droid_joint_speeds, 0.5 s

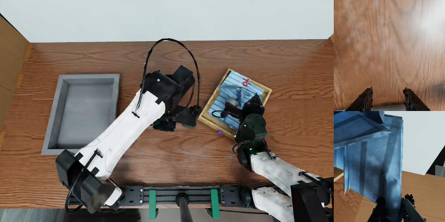R joints 13 78 15 52 36 -96, 348 -281 164, 89 -43 -17, 25 13 96, 12. L joints -39 100 94 -84 1 61, 247 52 194, -1 -2 -100, -99 14 1, 26. Camera 64 35 799, 35 3 -94, 1 -100 -3

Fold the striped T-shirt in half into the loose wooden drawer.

[0.35, -0.16, 0.01, -0.82, 0.34, 0.68, 1.00, 0.00, 0.01, 0.01, 0.00, 0.00, 0.00, 0.70]
